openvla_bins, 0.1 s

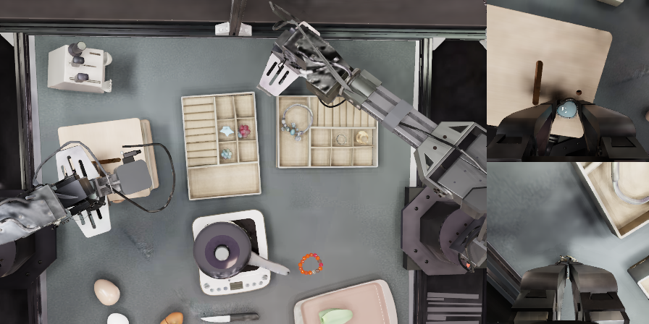R 71 -204 849, -6 -7 100, -56 83 2, 0. L -264 42 731, -7 -6 100, 31 95 8, 23. Camera 868, 7 7 -99

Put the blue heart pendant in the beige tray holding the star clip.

128 128 120 129 127 128 0 129 128 122 128 129 128 0
